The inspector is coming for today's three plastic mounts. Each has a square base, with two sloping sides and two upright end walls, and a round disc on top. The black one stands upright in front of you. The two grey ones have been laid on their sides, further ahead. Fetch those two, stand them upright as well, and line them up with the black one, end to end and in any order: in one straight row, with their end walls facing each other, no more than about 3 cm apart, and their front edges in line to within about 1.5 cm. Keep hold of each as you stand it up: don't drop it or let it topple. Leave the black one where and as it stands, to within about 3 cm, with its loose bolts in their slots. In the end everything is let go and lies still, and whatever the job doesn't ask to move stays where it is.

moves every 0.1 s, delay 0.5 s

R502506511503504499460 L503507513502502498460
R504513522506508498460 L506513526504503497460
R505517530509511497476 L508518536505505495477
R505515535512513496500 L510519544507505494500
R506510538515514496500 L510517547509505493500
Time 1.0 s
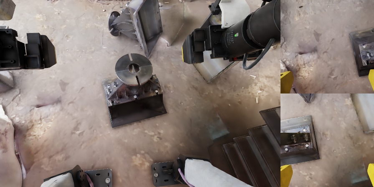C565 R546570310496590543599499511085 L439567300495587549600501509085

R508508539516515496500 L511515546510505493500
R509507540516515496500 L511513547511506493500
R508508541516515496500 L512513548511506493500
R508509541516515496500 L512513547511506493500
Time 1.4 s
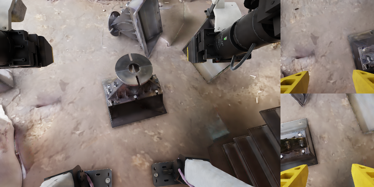C565 R547578317503589546600496502053 L441574309500586551600497505054

R508511541515515496500 L513514547510506493500
R508511542516516495500 L513514547510506493500
R508509541516516495500 L513513547510506493500
R508510541516516495500 L513514547511506492500
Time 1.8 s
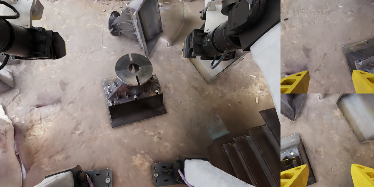C565 R549582325512583554599493490053 L443580320506583555600492500054

R509509541516516496500 L513514547511506492500
R510508539516516496500 L513514545510506492500
R509508539516516496500 L514513546510506493500
R508508538517516496500 L514513546510507493500
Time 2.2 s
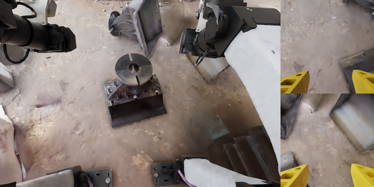C565 R551590337524576560596489475053 L446587334515578561599486494054

R508509537516516496500 L514511546511507493500
R508510537516516495500 L514509547511507492500
R508509537516516495500 L514505549512507492500
R508507536516516495500 L514502549513507493500
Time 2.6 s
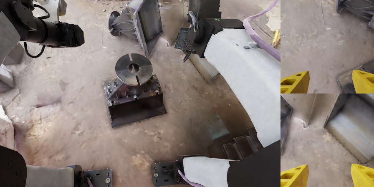C565 R554596348536568564592489461053 L449595347523573564597481488054

R508504537517516496500 L514502549513507493500
R508499539519516496500 L515503548513507493500
R507496539520516496500 L515504548512507493500
R506497539519516495500 L515505547512507493500
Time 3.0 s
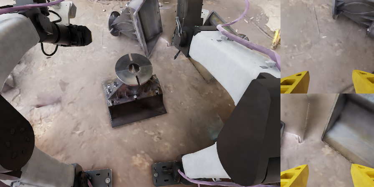C565 R556605358547560564585488449053 L452604359530569566595475482054

R506499537519516495500 L515505547512507492500
R506500534517515496500 L514504543511507493500
R505497524514512497500 L512500532509506494500
R503491514511508498500 L511498527508506495500
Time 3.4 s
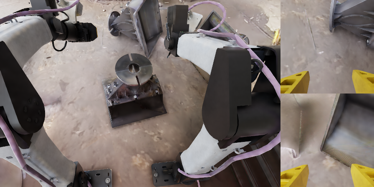C565 R558610367557553563578490438053 L454609370537562569593472476054

R501487507508505498500 L511496524508505495500
R500487505507504499500 L510497525507505495500
R498489504505503499500 L511500521506505496500
R498490504505503499500 L510501517505504496500
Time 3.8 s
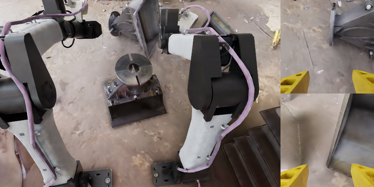C565 R560615377566543561570494429053 L457615382543555571590469470054

R498491504504502499500 L510500514504504496500
R498494503503502499500 L509498514504504497500
R499498502 L508497514504504497500
L508498513504503497500
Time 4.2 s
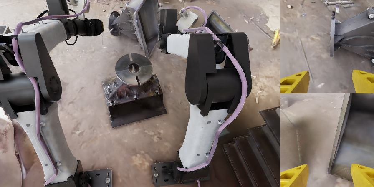C565 R561614378568540561568496427053 L458616388547551573588467466054

R500503500 L508500511503503497500
R500502499 L508500509503503497500
L508498507503503498500
L507497505503503498500
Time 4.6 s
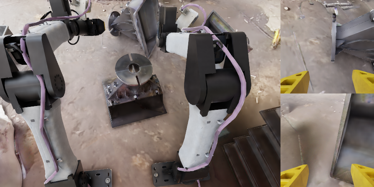C565 R560611379570537561566498425053 L459617392549548573587467464054

L507496505503503498500
L507496505502502498500
L506496505502502499500
L506498504
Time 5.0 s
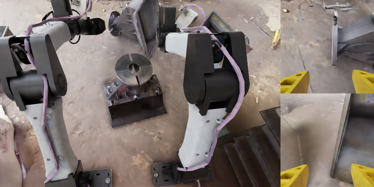C565 R560612379570537561566498425053 L459618393549547573587466463054

L504499502
hold
hold
hold
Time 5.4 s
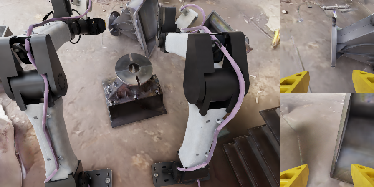C565 R560612379570537561566498425053 L460617394551546573586466462054

hold
hold
R508503503500506501492 L505502509501500500479
R516506507500513501492 L511505519502501499479
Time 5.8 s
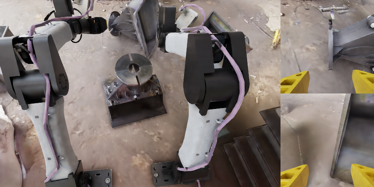C565 R560612379570537561566498425053 L461617394552545573585466461054

R523509510500520500495 L516509524502501499489
R529512508498524500500 L519512523
R534516503497522499500 L516512518
R538516499496518499500 L510510514
R537515496495514498500 L504509509497498501500
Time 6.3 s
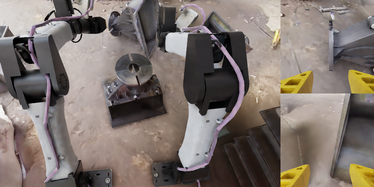C565 R561612382573536558562500422045 L463617398552543574585466459033

R528511496496510498500 L500508505497497501500
R522508499497507499500 L500509504496497501500
R518507500497504499500 L501510503496497501500
R517506501498503499500 L502510504497498501500
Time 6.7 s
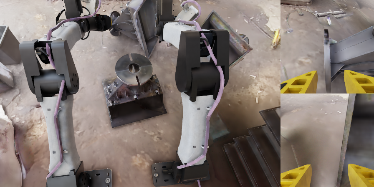C565 R567614386581536546549502413045 L469620404555540573583466456033

R518506501498503499500 L502511503497498501500
R518506502498502499500 L501510502497498501500
R516505504 L500509502496498501500
R515505505 L501508503497498501500
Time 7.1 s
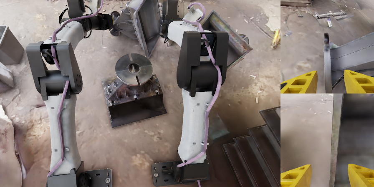C565 R573617386584537540543500410045 L470620406554540574584466457033

R513504505 L501507502497498501500
R511504504 L500509500496498501500
R509503503 L500509499496498501500
R507502503 L500509499496498501500
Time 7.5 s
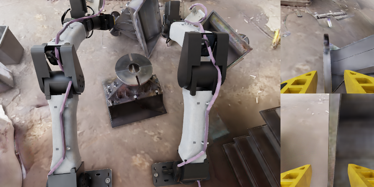C565 R576619386585537538541499409045 L471622408554541573584466457033

R506503503 L500509498496498501500
R506503503 L500509498497498501500
R506503502 L500508498497499501500
R504502501 L501508498
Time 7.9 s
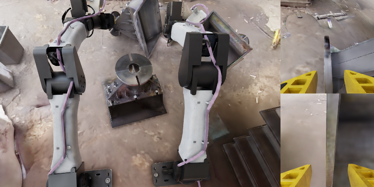C565 R578619387585536538541499409045 L471621408554540574584466457033

R502501501 L501507498
L501507498
L501506498
L501506498
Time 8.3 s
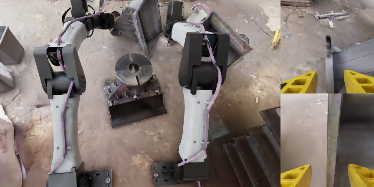C565 R579619387585537537541498409045 L470622409553541574585467458033

L501506498
L502505498
L501505498
L501505498
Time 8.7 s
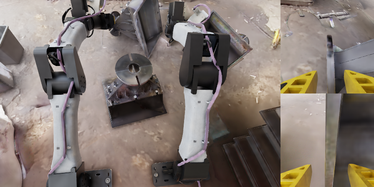C565 R580620387585537537541498409045 L470622408552542574585467459033

L502505498
L502505498
L502505498
L501505498
L501504498
L501504499
L501504499
L501504499
L502504499
L501503499
L502502500
L502501500
hold
L502501501
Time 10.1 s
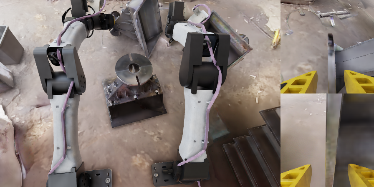C565 R580620387585537537541498409045 L470623408552543574585466460033

hold
hold
hold
hold
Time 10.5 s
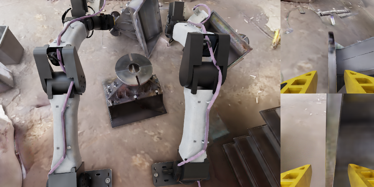C565 R580620387585537537541498409045 L470623408552543573585466460033

hold
R500500500500500500460 L501500500501500499467
R500499500500500500460 L501500500500500499467
R500500500500500500477 L499498500501499500487
R500500499499500499495 L499496500500499499493
R500500499499500499495 L499496500500499499493
R500500499499500500495 L499497500499499499493
L499496500
L499497500
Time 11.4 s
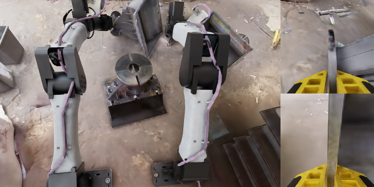C565 R579620388585537538541499409006 L471624408553543573585467458008

L499497500
L499497500
L499497500
L499497500
L499497500
L499497500
L499497500
L499497500
L499497500
L499497500
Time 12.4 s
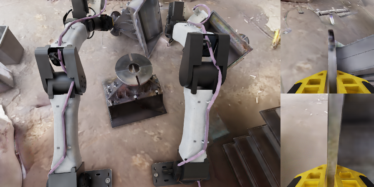C565 R579620388585537537541499409006 L471624408553543573585467458008

L499497500
R498483495500493499495 L499479495502500502493
R495467491500486499495 L498460491504500506493
R495464488499480499495 L497447488505500508493
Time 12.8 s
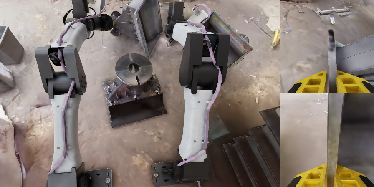C565 R579620387585537537541499409006 L471624408552544573585467459008

R495461491501478499496 L496432486507501511493
R497458497506481499496 L497427489510503511493
R497459504510487499496 L498428494514504511493
R497459506512485500496 L495417494518504513493
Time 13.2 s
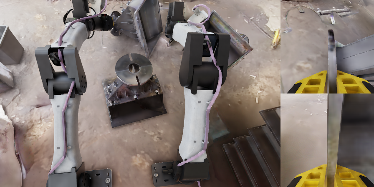C565 R579620386583538540544498410005 L471624408551544573586467460008

R497459509514488500496 L495418498520504512493
R497457510515491501496 L495421500520505510493
R497458514516494501496 L495424504521505508493
R496459513516495501496 L495426507521504506493
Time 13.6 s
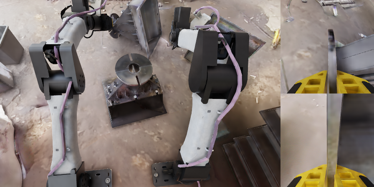C565 R578620380575544549559489420006 L470623403547555569588466466008

R496459513516496501496 L495427507521504506493
R496459513516496501496 L495426507521504506493
R496459512516497501496 L495428507521504506493
R498462507515493500496 L493419502520502508493
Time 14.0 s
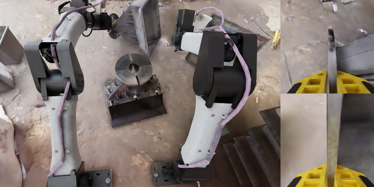C565 R579619379572545553564487424006 L470621400545558568589470466008

R500466504514495498496 L495425502518501505493
R504469500512495497496 L495425499516500504493
R506471500510492496496 L491427494514498507493
R508471497510488496496 L486432487511497510493
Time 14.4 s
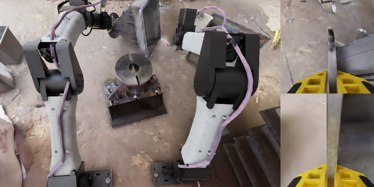C565 R577618380567546558568493427006 L470617400545558568589477461008

R508471498510488496496 L483439486510496511493
R506472500511485496496 L481439484510495512493
R503473502511483496496 L478439483510495513493
R501473503511484496496 L478444485509494512493
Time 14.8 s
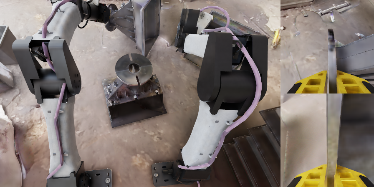C565 R575616379560546565575496434006 L469605399542555572590487458008

R499473504511482497496 L476443484509494513493
R497473505512480497496 L474442483510494514493
R496473505512481497496 L476445486510494513493
R494473505512478498496 L475442485511494515493
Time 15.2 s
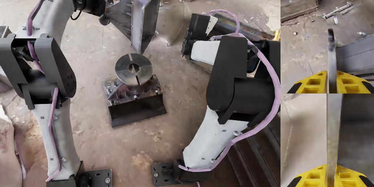C565 R577616373549547573584497446006 L464592392532559574591504458008

R492474504512476498496 L474439484512493516493
R490474506512478498496 L478444488512494513493
R487475505512476498496 L476441486513494515493
R485475504512472498496 L474440485514494518493
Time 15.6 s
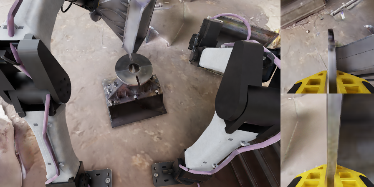C565 R579615370539548579590498457006 L459585386523563575590516459008

R483475501512468499496 L472441484514493521493
R482475499512466499496 L471443483515493523493
R480476497512465498496 L472451485515494523493
R477476495511465498496 L473457488515494524493
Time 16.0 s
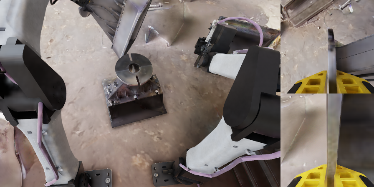C565 R581615366524548585596500473006 L454575380511564576586533460008

R474476494511464498496 L474462494517495525493
R473476493511464498496 L475463499519495525493
R472475492511463498496 L476464501521495526493
R471475492511462499496 L478463502522495527493
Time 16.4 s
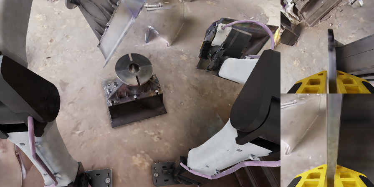C565 R581614362501546589600505496006 L449567372498562578577551461008

R469475491512462500496 L477463501523494527493
R468476490513462500496 L477463500524492527493
R467477490514462500496 L478465498525490527493
R466478490514462499496 L479467496525489527493
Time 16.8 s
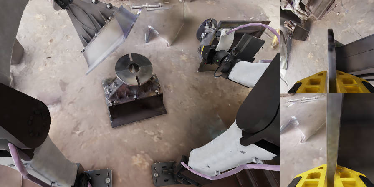C565 R578614357478546586598506521006 L444570366487560579563567460008

R461481489514462500496 L476473494523485528493
R458483487515463501496 L471479491522482528493
R455486485515464504496 L467487488520479527493
R451489485515464506496 L466493484519476526493
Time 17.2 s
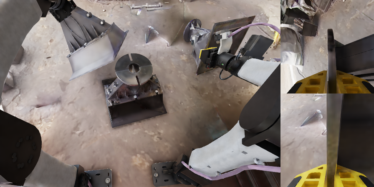C565 R570613352457546577589510544006 L441573363477553582548579462008

R459488490514471509496 L467488488516478520493
R469494494512479511496 L468491486514478519493
R479498498511487513496 L470492485513478517493
R485501502509491514496 L472495484513479517493
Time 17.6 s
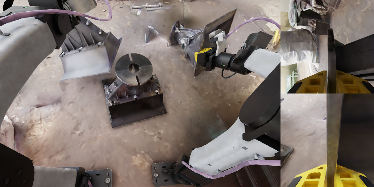C565 R561613347438549561572506569006 L441577358465535587529592474008

R486499503508493514496 L475490487513482513493
R486502503507494515496 L477489489513483511493
R487503502506494515496 L479489491512484510493
R487505502505494515496 L481489491513484510493
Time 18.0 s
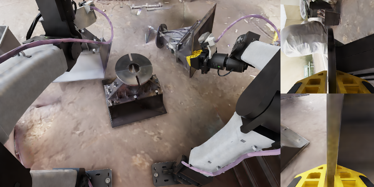C565 R555614344430549551560501580006 L437580355454526585518596481008

R487506502505495514496 L482489491513485509493
R487506501504495514496 L482488491513485508493
R487507500503495514496 L483487491513486508493
R487508500502496514496 L484488491513486507493
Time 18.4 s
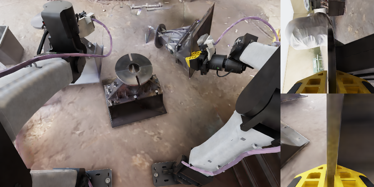C565 R555616345429548552558499581006 L434584352446519582509598483008

R487507500502496514496 L485486491513487507493
R487507500501496514496 L487484492513488505493
R488505500500496513496 L488482494513490504493
R488505499500496513496 L489481495513490503493
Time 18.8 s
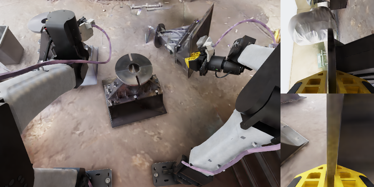C565 R555617345428546552557497582006 L432586350441515579504599484008

R488504499500496513496 L490481495512491503493
R488504499500496513496 L490482495512491502493
R488503499500496512496 L491482495512492502493
R489500498499497511496 L493481496512493501493
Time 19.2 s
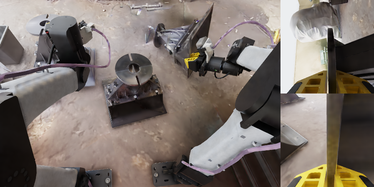C565 R555618345428545552557496582006 L431587350439512578501599485008

R491497497498498508496 L495481497511495501493
R492497497498498507496 L497482498510497500493
R492497497498498507496 L500484500509499500493
R493497497499498506496 L501487501507501500493
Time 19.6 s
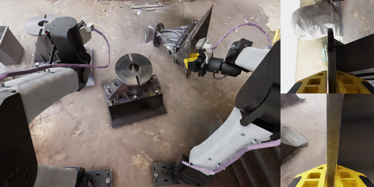C565 R554620346425541552556497583006 L430587349436510576500599486008

R494497497499499504496 L502491502505502500493
R496497498 L502496502502502500493
R498498498 L502499502
R499498498 L502500502
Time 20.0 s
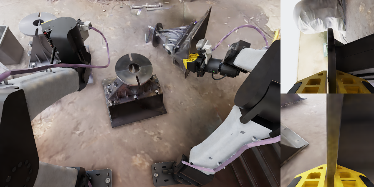C565 R554620346423539552555499583006 L428585348431506573499600492008

R500498498 L502501501
R500498498
R500498498
R500498498
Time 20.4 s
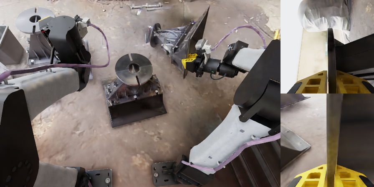C565 R552620346422537550554500584006 L428582348431502573499600496008

R500498499
R500498499
R500498499
R500498499
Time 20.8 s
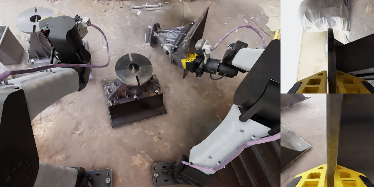C565 R552620346422537550554500584006 L428582348432502573499600496008

R500498499
R500498499 L504502485
R500498499 L508502471500499500493
R500498499 L510500462
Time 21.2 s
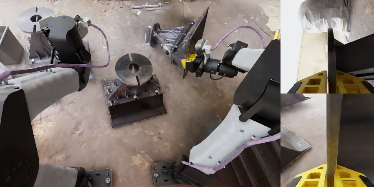C565 R552620346422536550554500584006 L429583349432502573499600496008

R500499499 L509491457504497500493
L507484455506495500493
L505485456506494500493
L505489455506494499493
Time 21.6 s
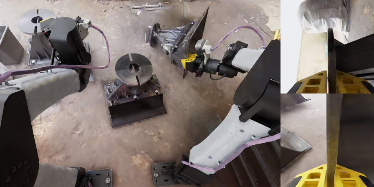C565 R552620346422536551554500584006 L431587344434506575499600491008

L505493455504494499493
L505496457503494500493
L506499457502494500493
L507503457501494500493
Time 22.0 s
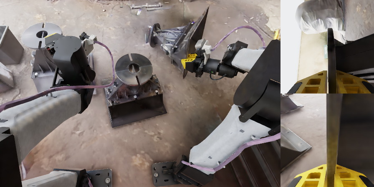C565 R552619346422536551554500584006 L435586331434504575499600493008

L505505462499495500493
L507507462498494500493
L508510462497494500493
L506512471496495501493
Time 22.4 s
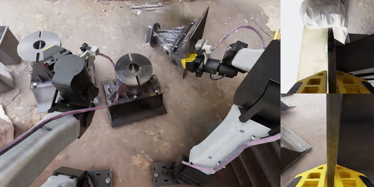C565 R552619346422536551554500584006 L438584319433502574499600497008

L505515473495495502493
L505515476494495502493
L507516475494495502493
L503512482495496502493
